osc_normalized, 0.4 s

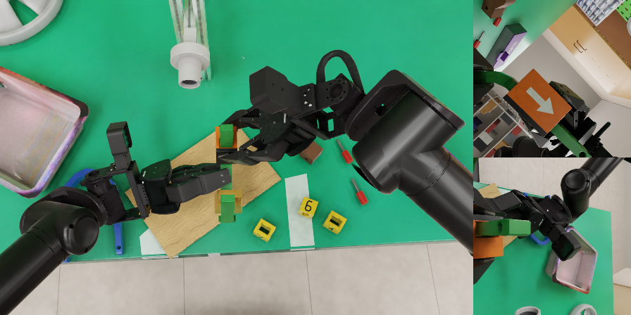R 490 6 239, 1 79 -62, 100 -2 -2, 44. L 461 18 161, 15 -98 13, -69 -1 72, 12. Camera 207 4 978, 33 -1 -94, -4 -100 0

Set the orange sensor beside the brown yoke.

[0.002, -0.007, 0.208, -0.002, 0.002, -0.005, 0.43, -0.002, -0.001, 0.000, 0.000, 0.000, 0.000, 1.00]
